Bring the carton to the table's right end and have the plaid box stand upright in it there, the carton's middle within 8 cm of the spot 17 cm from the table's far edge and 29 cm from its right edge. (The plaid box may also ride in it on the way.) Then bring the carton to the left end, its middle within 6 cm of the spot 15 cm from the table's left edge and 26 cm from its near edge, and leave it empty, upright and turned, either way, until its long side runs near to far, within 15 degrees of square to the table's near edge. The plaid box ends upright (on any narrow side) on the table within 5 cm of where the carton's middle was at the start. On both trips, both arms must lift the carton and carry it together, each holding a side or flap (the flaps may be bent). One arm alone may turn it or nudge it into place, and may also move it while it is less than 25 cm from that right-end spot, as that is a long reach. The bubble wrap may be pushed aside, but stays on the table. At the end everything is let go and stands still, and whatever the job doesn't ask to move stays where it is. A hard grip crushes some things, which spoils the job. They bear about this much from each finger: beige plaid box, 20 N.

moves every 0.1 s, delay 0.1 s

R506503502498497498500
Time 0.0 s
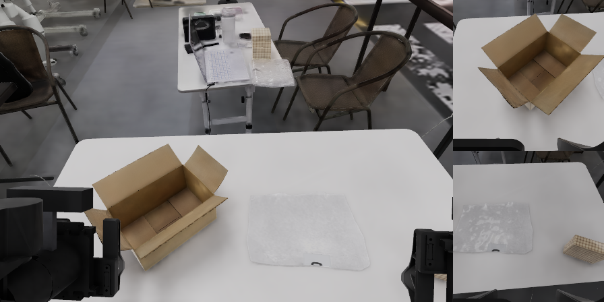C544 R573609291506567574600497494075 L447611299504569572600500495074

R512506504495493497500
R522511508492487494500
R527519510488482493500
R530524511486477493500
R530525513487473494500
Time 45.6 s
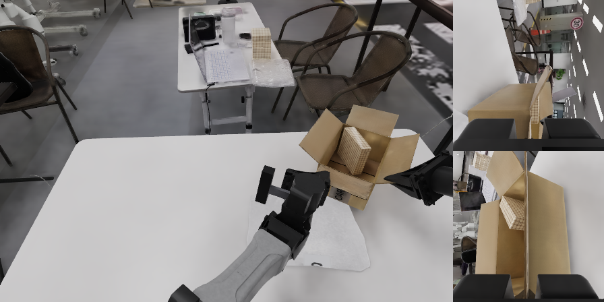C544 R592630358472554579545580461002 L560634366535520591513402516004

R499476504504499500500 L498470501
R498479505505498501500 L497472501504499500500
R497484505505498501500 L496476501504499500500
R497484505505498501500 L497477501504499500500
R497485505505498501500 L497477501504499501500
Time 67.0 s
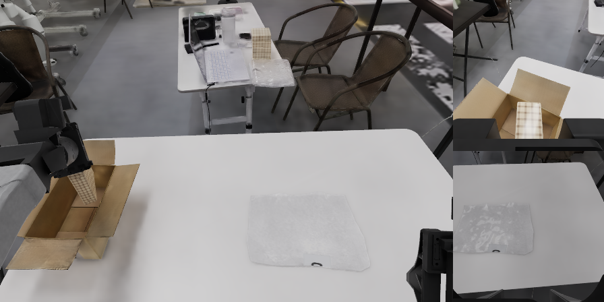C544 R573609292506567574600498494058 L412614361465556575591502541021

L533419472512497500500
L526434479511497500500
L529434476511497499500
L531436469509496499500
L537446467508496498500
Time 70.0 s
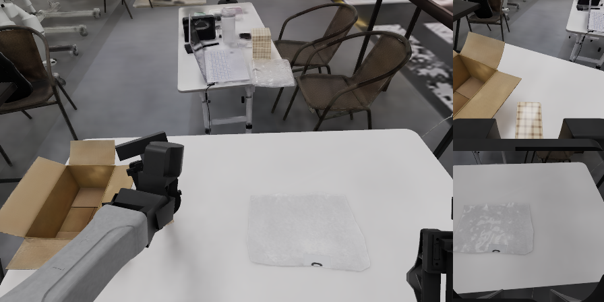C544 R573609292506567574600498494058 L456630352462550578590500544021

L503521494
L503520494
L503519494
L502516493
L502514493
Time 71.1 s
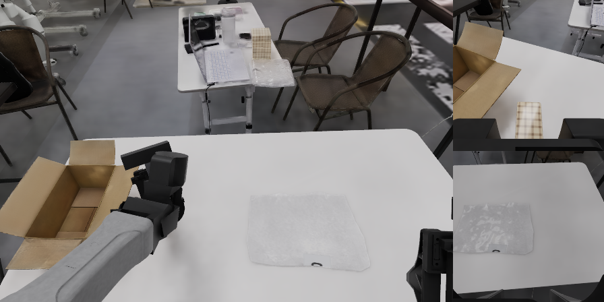C544 R573609292506567574600498494058 L457636351462551577590501544021

hold
hold
hold
L500506500
L500512500
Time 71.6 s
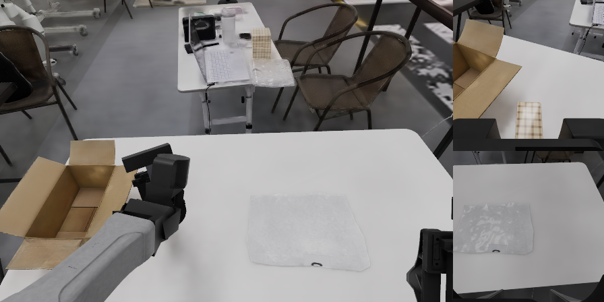C544 R573609292506567574600498494058 L457637351461551577589500545021

L500512499
L500513498
L500511499
L500509500
L500510500
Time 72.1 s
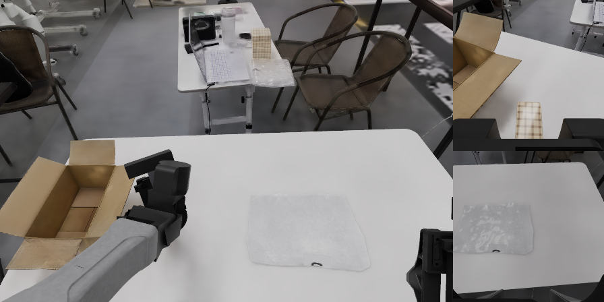C544 R573609292506567574600498494058 L457641351461551577589500545021

L500508500
L500507500
L500507500
L500508500
L500506499499500500540
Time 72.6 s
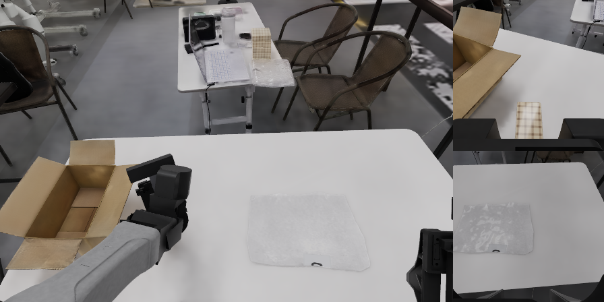C544 R573609292506567574600498494058 L457644351461551577589500545021

L500505499499500500540
L500505498498501500528
L500504499498501500506
L500503499
L500503499
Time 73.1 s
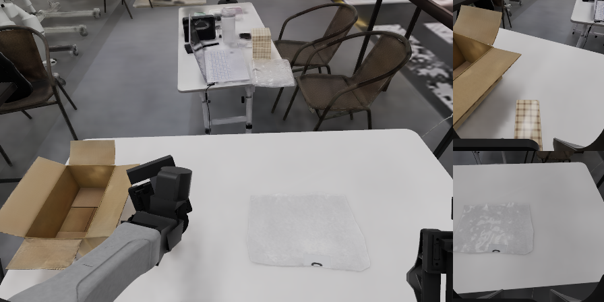C544 R573609292506567574600498494058 L457645351461551577589500545063

L500502499
hold
hold
hold
hold
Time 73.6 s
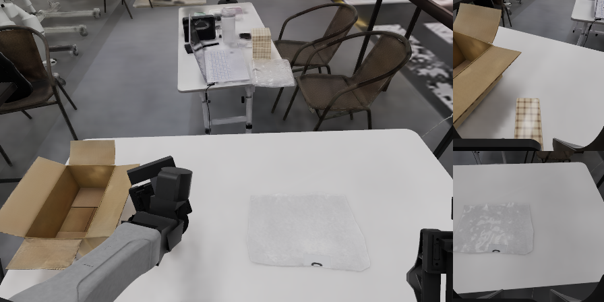C544 R573609292506567574600498494058 L457645351461552576589501545062

hold
hold
hold
L504490494501500500512
L507479486501500500512
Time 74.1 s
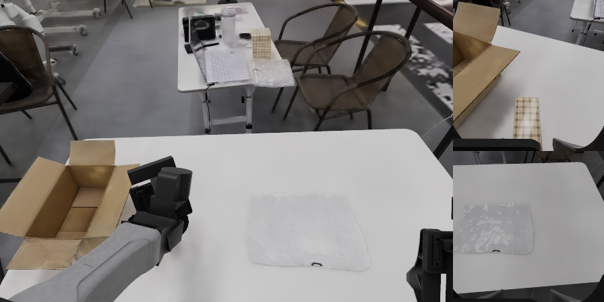C544 R573609292506567574600498494058 L457646351462552576589501545065

L513462476501500500506
L518440469504499500500
L521420471509498498500
L519415472511497498500
L514426478511497497500
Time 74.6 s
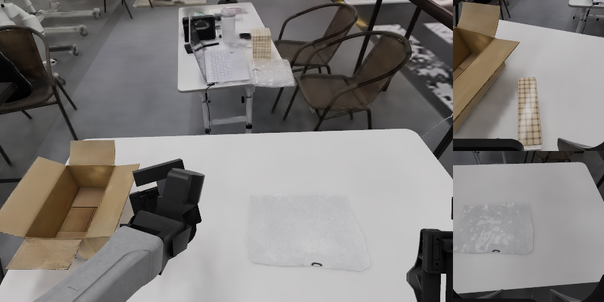C544 R573609292506567574600498494058 L463637338462558572591507542075

L511434486512497497500
L506448495511496497500
L503458501511497497500
L501466504510497497500
L500468503509498497500
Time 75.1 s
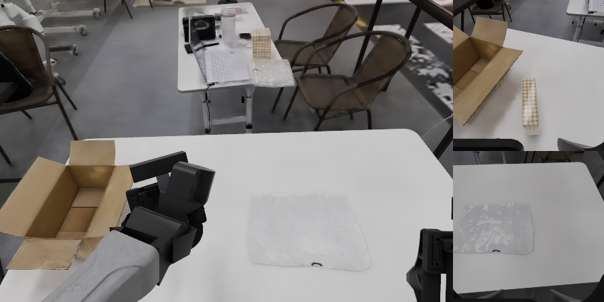C544 R573609292506567574600498494058 L466627332461556573590507543075

L500468503509498497500
L501468503509498498500
L501471503508498498500
L501479502506499498500
L501491501
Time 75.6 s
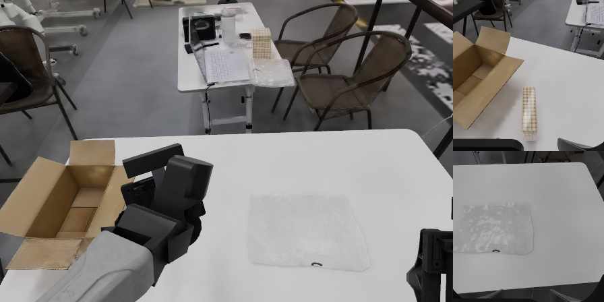C544 R573609292506567574600498494058 L466620333461552576590502545075

hold
L501504501
L501504501
L501504500
L500504500
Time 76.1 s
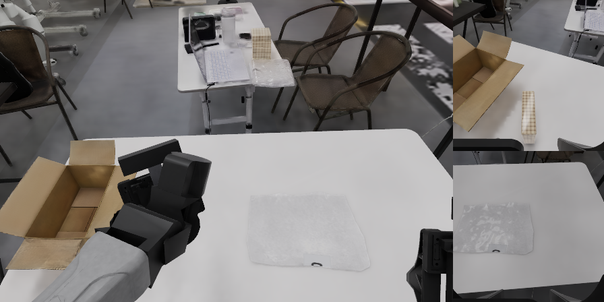C544 R573609292506567574600498494058 L466618333461551577589500545075

L500504500
L500504500
L500504500
L500504500
L500504500
